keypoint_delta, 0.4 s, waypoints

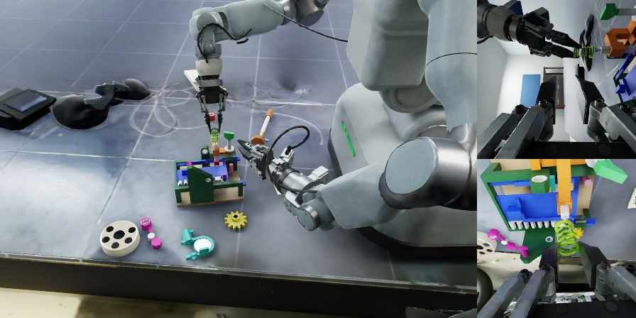R -71 672 910, 7 87 -49, 99 0 15, 24. L 5 646 806, -63 1 78, 0 100 0, 20. Camera 873, 0 65 76, 100 0 0

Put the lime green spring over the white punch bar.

R493502504541496498492495496 L500500500500495500500504500
